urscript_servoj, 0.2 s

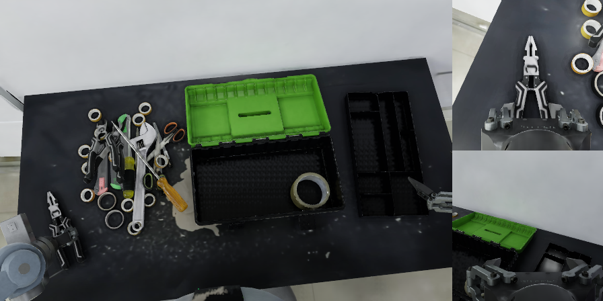R joints -129 51 108 123 51 -34 -50, 302 -440 285, 74 33 -59, 40 -92 -1, 103. L joints 141 -9 -70 -129 -116 16 -49, 276 390 14, 30 10 -95, 31 -95 0, 57. Camera 145 -18 1014, 30 -3 -95, -11 -99 0
servoj([-2.2552, 0.8838, 1.8890, 2.1489, 0.8921, -0.5993, -0.8795]) # right
rq_move(0) # right
servoj([2.4616, -0.1555, -1.2253, -2.2437, -2.0240, 0.2783, -0.8539]) # left
rq_move(114) # left

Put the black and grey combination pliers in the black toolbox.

servoj([2.4452, -0.2088, -1.2770, -2.2785, -2.0470, 0.3476, -0.8926]) # left
rq_move(216) # left
